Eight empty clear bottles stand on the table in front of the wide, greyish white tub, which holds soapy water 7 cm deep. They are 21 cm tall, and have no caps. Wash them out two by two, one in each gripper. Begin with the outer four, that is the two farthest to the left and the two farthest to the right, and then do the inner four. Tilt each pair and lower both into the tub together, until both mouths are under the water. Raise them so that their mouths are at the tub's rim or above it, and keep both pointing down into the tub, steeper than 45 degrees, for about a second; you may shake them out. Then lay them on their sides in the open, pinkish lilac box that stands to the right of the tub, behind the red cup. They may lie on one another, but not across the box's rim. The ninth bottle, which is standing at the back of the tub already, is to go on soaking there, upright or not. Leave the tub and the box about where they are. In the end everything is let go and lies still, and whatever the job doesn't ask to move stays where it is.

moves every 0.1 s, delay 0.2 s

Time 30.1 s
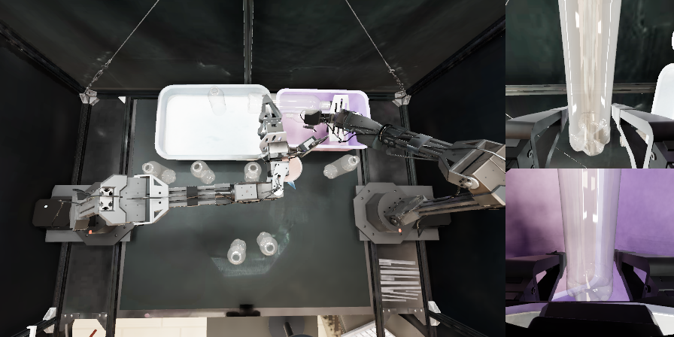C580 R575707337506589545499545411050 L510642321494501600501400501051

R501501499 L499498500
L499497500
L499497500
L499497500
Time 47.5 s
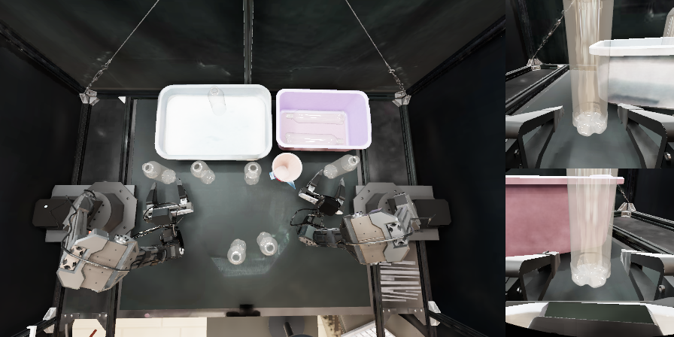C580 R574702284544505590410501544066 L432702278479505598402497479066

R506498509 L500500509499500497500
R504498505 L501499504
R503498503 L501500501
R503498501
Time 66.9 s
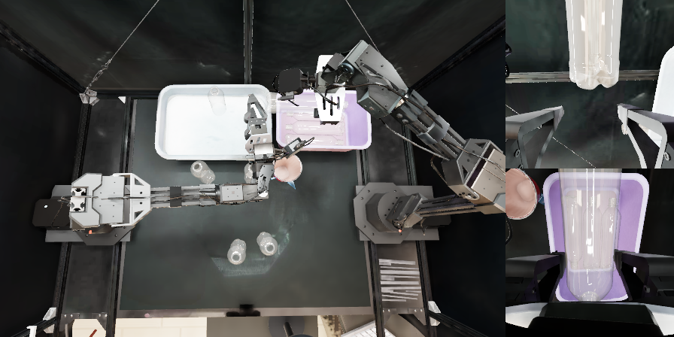C580 R547649320501600509499509400049 L500642320495500600502400500066

R539562521502501499490 L469495503
R536564521503500499490 L479498503
R524560516503500501490 L488501504
R515556512503499502490 L493502504
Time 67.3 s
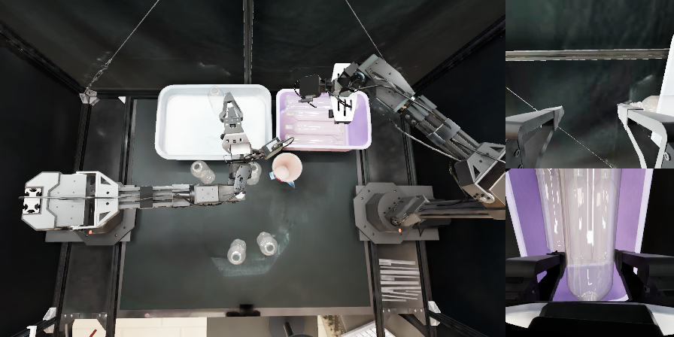C580 R562668328502599511498511401049 L488639319496500600501400500066

R506549506 L496502504
R502544502 L496502504
R501538499 L497503504
R502534498 L497502504
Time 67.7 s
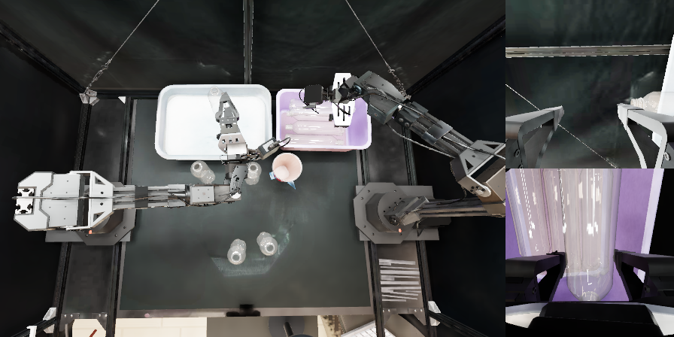C580 R567685332500599516498516401049 L486638319496500600502400500066

R502527498 L497502504
R502522498 L498502503
R502515497 L499502502
R503510497
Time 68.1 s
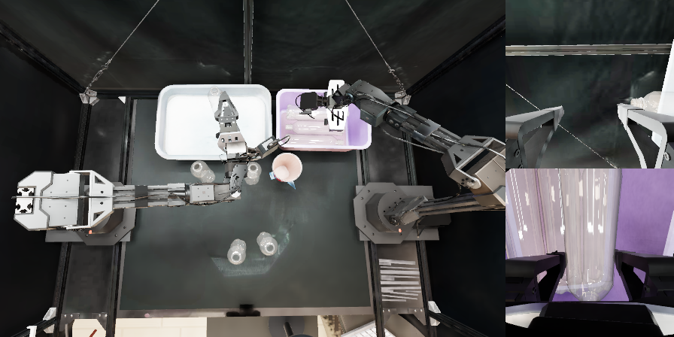C580 R566694333500599516500516401049 L486638320495500600501400500066

R502507496
R503507496
R502507496
R502507496
R502505498
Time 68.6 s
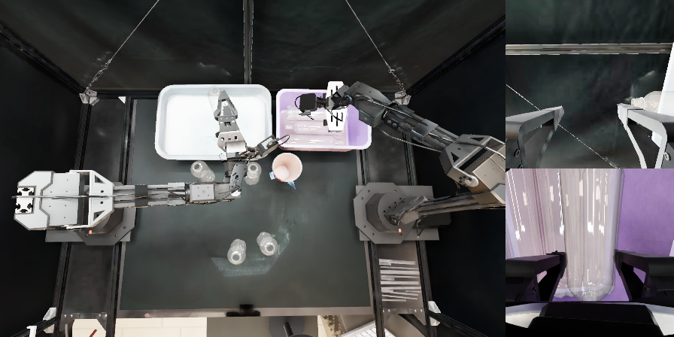C580 R566695333500599516500516401049 L485638320495500600501400500066

R502503499
hold
hold
hold
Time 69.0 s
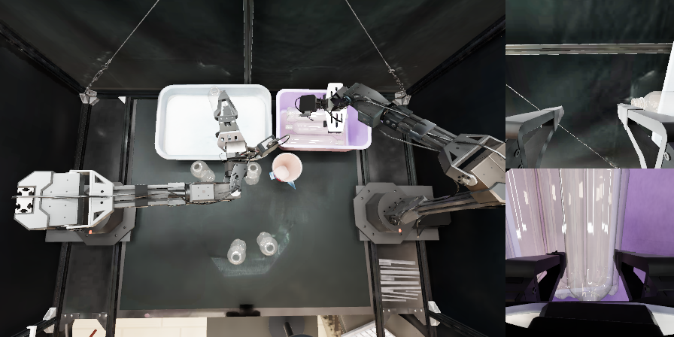C580 R567697332501599514499514401049 L485638320495500600501400500066

hold
R500500500500500500514
R500500500500500500511
R499499500500500500508
hold
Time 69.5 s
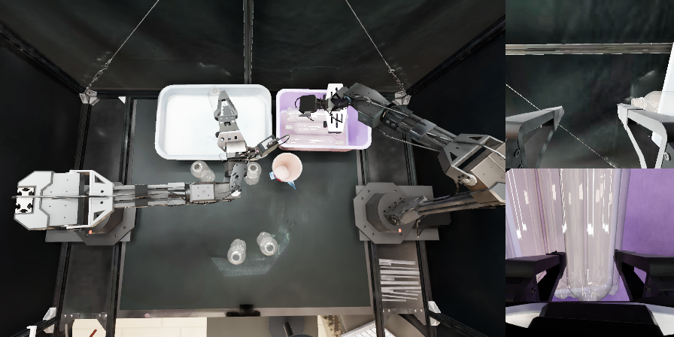C580 R567697332501599514499514401054 L485638320495500600501400500066

hold
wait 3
R500493500 L499502497499500499500
R500487500 L499504494
R498471500 L498508486499502497500
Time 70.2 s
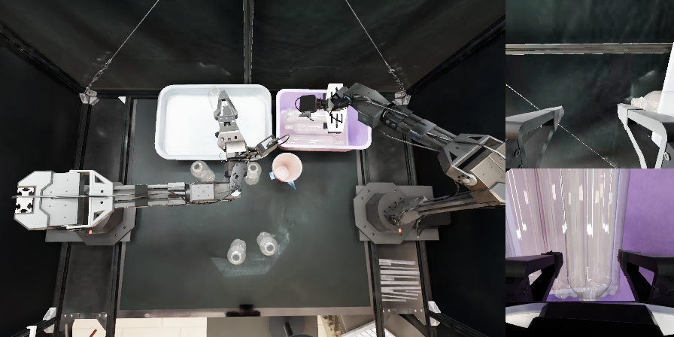C580 R567697332501599514499514401059 L485639320494500600501400500066

R497455501502500503500 L498512479499504495500
R487449489507499509500 L498516468498506492500
R478449478511498516500 L497518460497507490500
R465455460516496524500 L496521453496507486500
